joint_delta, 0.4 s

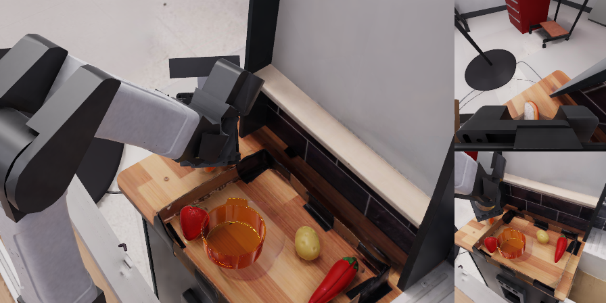R joints 15 91 40 1 -30 -30, 318 154 22, 42 63 -65, 83 -55 0, 28. Camera -57 -381 784, 40 52 -76, 79 -61 0

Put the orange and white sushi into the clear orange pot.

R479417588296490471472
